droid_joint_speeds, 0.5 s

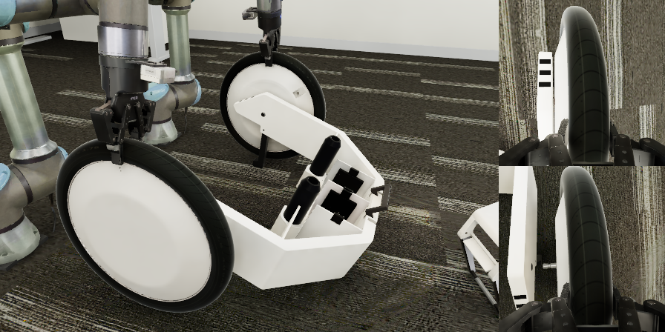R joints 76 -93 85 -84 -101 -191, 476 -415 394, -1 -20 -98, -4 -98 20, 45. L joints 65 -88 78 -76 -79 -22, 508 345 393, 1 21 -98, 4 98 21, 46. Camera 888 -900 707, -30 82 -49, 94 35 0

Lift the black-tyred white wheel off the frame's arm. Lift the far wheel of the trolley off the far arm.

[0.00, 0.00, 0.00, 0.00, 0.00, 0.00, 0.94, 0.02, 0.00, 0.00, 0.00, 0.00, 0.02, 0.94]
